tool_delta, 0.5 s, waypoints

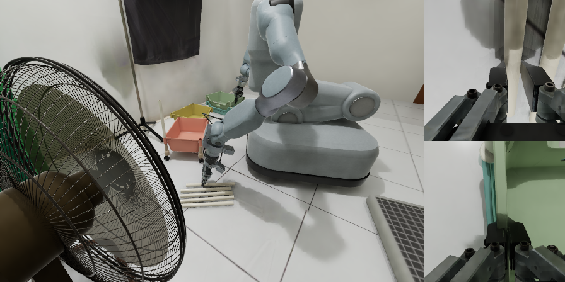R 214 528 1615, -24 97 -1, -73 -18 66, 3. L -43 643 690, -26 97 -1, 6 0 -100, 15. Camera 657, 0 50 87, 100 0 0

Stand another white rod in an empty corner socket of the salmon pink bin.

R498499501501501500497 L501500500500500501489
